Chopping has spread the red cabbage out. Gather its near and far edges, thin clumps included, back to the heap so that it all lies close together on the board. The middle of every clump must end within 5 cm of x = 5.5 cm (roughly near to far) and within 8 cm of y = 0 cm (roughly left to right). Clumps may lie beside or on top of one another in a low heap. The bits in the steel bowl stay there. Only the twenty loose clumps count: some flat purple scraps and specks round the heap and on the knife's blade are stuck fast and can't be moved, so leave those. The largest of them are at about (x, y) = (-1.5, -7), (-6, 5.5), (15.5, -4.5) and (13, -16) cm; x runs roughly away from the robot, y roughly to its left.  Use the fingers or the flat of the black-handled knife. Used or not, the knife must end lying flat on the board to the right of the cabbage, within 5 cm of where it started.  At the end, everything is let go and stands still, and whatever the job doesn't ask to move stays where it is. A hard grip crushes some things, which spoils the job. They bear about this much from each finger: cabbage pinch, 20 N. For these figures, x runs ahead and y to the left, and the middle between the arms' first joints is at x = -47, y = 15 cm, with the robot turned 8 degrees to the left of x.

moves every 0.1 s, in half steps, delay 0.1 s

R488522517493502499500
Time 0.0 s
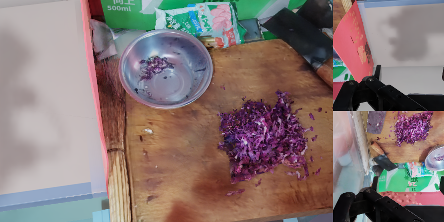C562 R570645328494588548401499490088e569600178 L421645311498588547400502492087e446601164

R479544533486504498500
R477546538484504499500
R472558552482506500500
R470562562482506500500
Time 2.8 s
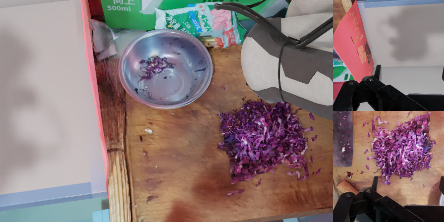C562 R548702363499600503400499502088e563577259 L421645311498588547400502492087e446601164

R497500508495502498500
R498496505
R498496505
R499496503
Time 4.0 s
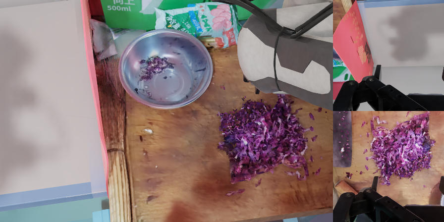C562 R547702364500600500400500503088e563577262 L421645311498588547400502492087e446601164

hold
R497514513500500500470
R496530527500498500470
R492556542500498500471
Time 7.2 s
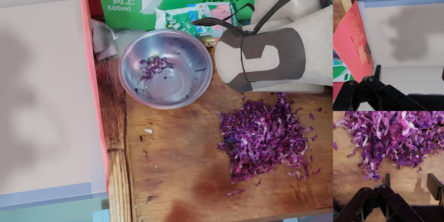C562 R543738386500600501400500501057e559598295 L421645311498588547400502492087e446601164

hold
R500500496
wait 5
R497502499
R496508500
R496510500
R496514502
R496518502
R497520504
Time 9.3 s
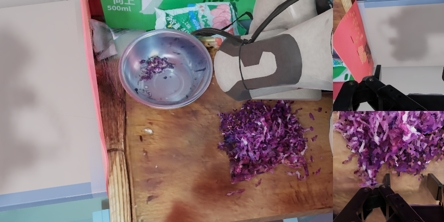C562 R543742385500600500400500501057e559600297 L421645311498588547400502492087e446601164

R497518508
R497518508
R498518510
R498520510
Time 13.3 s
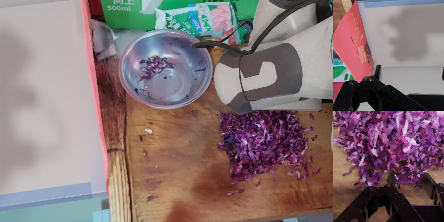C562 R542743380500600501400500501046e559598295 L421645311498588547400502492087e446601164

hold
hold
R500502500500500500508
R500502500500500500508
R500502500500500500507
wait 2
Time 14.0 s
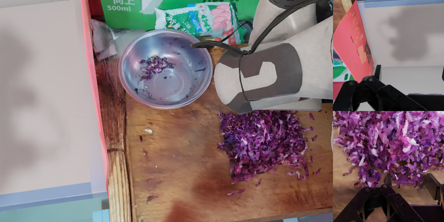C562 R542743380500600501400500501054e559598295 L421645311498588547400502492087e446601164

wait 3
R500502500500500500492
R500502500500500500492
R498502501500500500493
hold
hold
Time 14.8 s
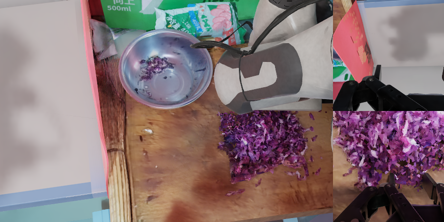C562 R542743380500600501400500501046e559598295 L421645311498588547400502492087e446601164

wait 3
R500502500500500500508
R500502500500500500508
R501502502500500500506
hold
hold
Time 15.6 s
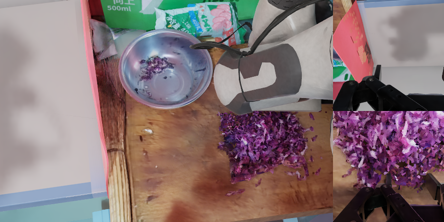C562 R542743380500600501400500501054e559598295 L421645311498588547400502492087e446601164

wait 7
R501482502
R501464502
R501450511
R501440515
R502454513
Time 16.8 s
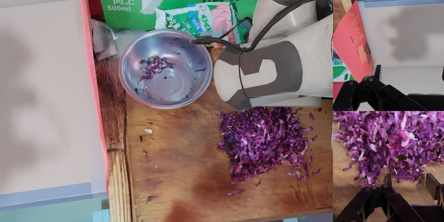C562 R542740382500600502400500501053e559598295 L421645311498588547400502492087e446601164

R503472510
R503490505
R502502504
R503506505
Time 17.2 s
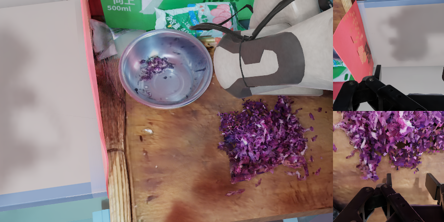C562 R542736385500600503400500501053e559597294 L421645311498588547400502492087e446601164

R502506504
R503506501
R503504496
R503502496
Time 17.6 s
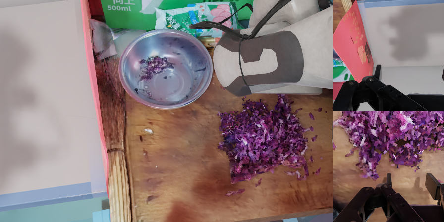C562 R542737386500600503400500501053e559598295 L421645311498588547400502492087e446601164

R503500496
R503498496
hold
hold
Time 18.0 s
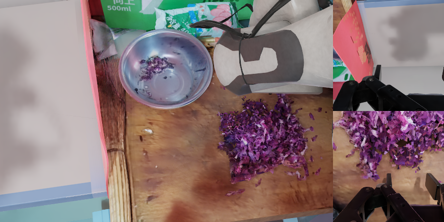C562 R543737386500600502400500502053e559598295 L421645311498588547400502492087e446601164

hold
hold
R497502499
hold
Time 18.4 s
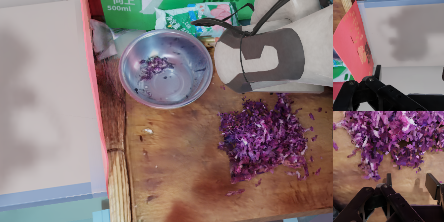C562 R543737385500600501400500501053e559598295 L421645311498588547400502492087e446601164

hold
hold
hold
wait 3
R497506499
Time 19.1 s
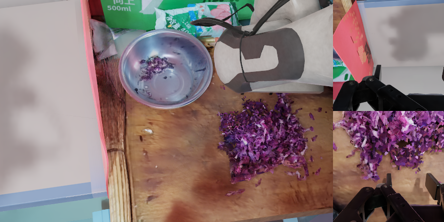C562 R543737385500600501400500501053e559598295 L421645311498588547400502492087e446601164

R496512500500496500500
R496512500
R496516502
R499518503
R500516504
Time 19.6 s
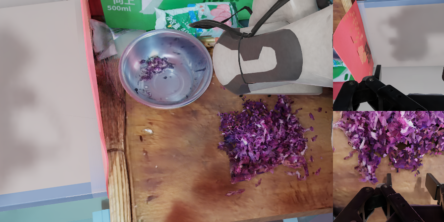C562 R542739385500600500400500500053e559599296 L421645311498588547400502492087e446601164

R501516506
R499514507
R499514507
R500514509
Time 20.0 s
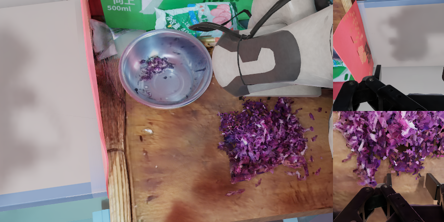C562 R542741384500600499400500500053e559600297 L421645311498588547400502492087e446601164

R500514509
R500514509
R500512509
R500508509
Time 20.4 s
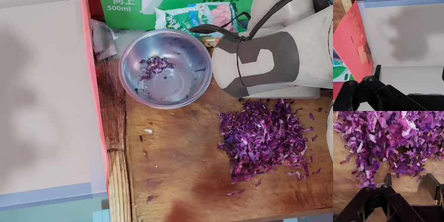C562 R542743384500600498400500500053e559601298 L421645311498588547400502492087e446601164

R500504509
R500502509
R500502509
R501502506
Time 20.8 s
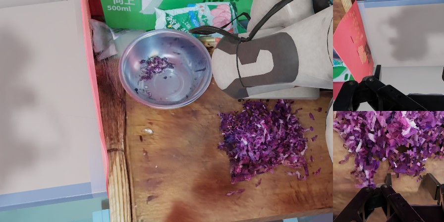C562 R542743385499600499400499500053e559601298 L421645311498588547400502492087e446601164

R502502504
hold
R504500498
R504500498
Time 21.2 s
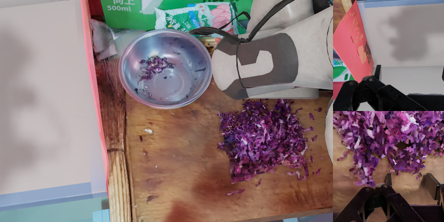C562 R541743386499600501400499500053e559601298 L421645311498588547400502492087e446601164

R504500496
R504500496
R504500496
R504500496
R503500492
R502498490
R502498481
R502498477
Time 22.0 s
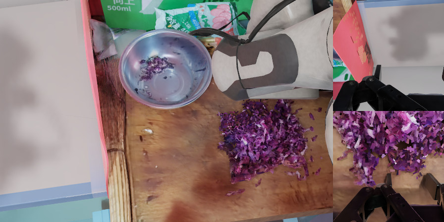C562 R542743386499600501400499499053e559601298 L421645311498588547400502492087e446601164

R503498474
R503498470
R503498465
R503498465
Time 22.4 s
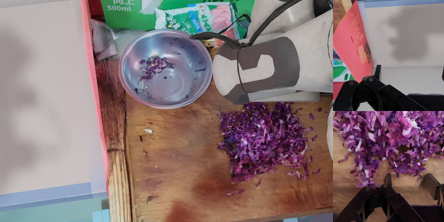C562 R542743385499600502400499499053e559600297 L421645311498588547400502492087e446601164

R502500468
R502500472
R500500478
R499500480
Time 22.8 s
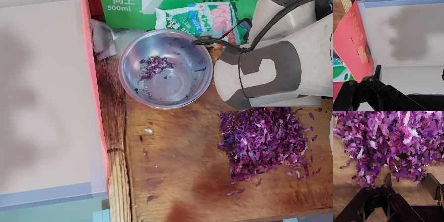C562 R542743382499600502400499499053e559599296 L421645311498588547400502492087e446601164

R500500482
R498498483
R499498485
R499498489
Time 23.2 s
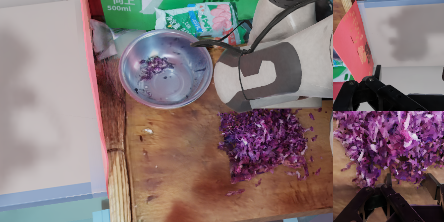C562 R542743381499600502400499498053e559599296 L421645311498588547400502492087e446601164

R499498494
hold
hold
hold
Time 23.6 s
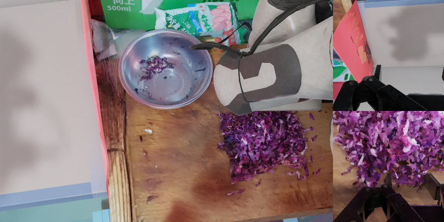C562 R542743380500600501400500499053e559598295 L421645311498588547400502492087e446601164

hold
R500498500498500501492
R500498500498500501492
R498498501498500501494
R496500502
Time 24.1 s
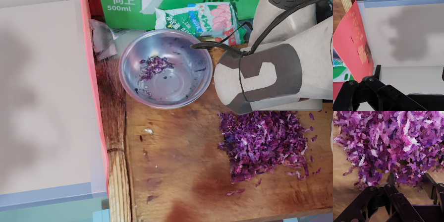C562 R543743380500600501400500499045e559598295 L421645311498588547400502492087e446601164

R496500502
R496500502
R496500502
R496500502
R496500502
R496500502
R497500504
R497500504
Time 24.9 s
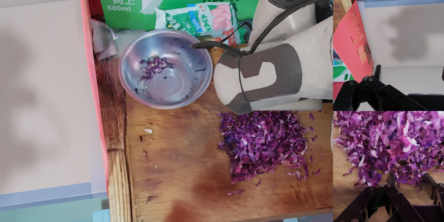C562 R542743380500600500400500499046e559598295 L421645311498588547400502492087e446601164

R498500505
R498500505
R498500505500498500508
R501502506500498500508
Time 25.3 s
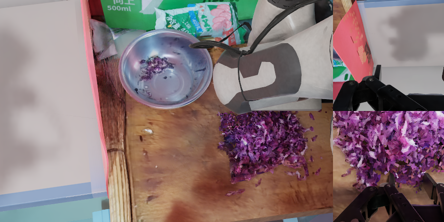C562 R542743379500600500400500499046e558598295 L421645311498588547400502492087e446601164

R503502505502498499506
R503502505
R503502505
R503502505
R503502505
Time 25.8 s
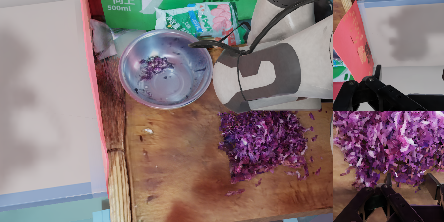C562 R542743380500600500400500499053e558598295 L421645311498588547400502492087e446601164

R504502503
hold
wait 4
R501498502502500499492
R501498502500500500492
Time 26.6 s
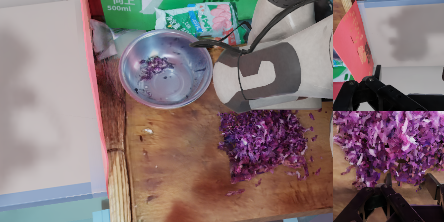C562 R542743380500600500400500499053e559599296 L421645311498588547400502492087e446601164

R500500500500500500494
hold
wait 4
R499500498500500500508
R499502498500500500508
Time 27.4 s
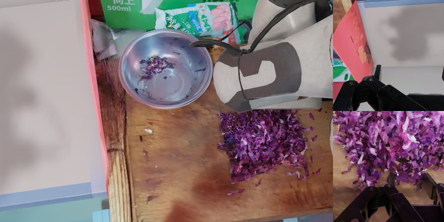C562 R542743380500600501400500499046e559599296 L421645311498588547400502492087e446601164

R499500498500500500506
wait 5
R501484511500508500500
R502468521500514500500
R503460532500520500500
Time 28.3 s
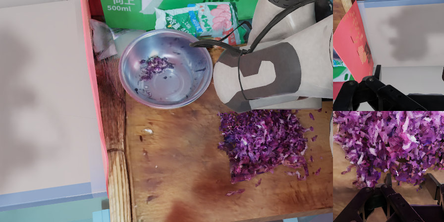C562 R542743381500600501400500499053e559599296 L421645311498588547400502492087e446601164

R505456533497524499500
R505466520496520500500
R504476507496516500500
R501486497494510501500
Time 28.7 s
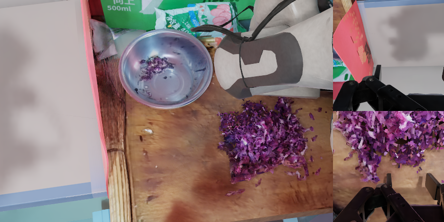C562 R543739386500600503400500507053e559599296 L421645311498588547400502492087e446601164

R500490491494508501500
R498490492494508501500
R498490492494508501500
R499490494496506500500
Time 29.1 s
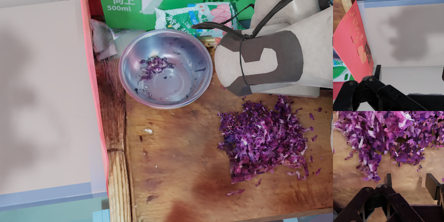C562 R543738386500600502400500509053e559598296 L421645311498588547400502492087e446601164

R497490495
R498494496
R498496496
hold
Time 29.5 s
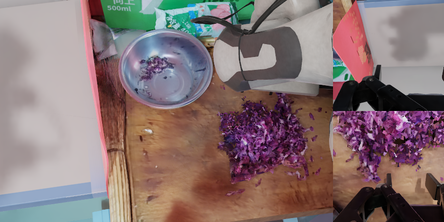C562 R543737386500600501401500511053e558598295 L421645311498588547400502492087e446601164

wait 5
R500508496
R499514494
R499516494
R499520498
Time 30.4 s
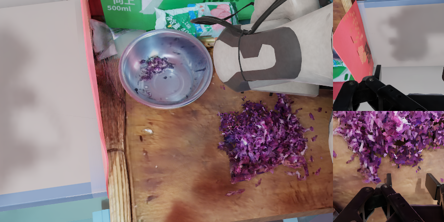C562 R543737385500600500401500511053e558598295 L421645311498588547400502492087e446601164

R498524501
R498524505
R497524508
R497524508
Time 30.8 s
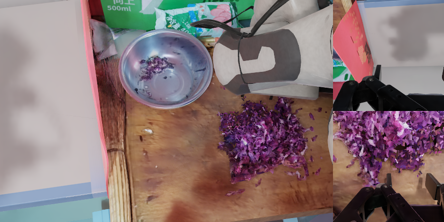C562 R543739384500600499401500511053e558598295 L421645311498588547400502492087e446601164

R496524511
R497524513
R498524514
R498526514
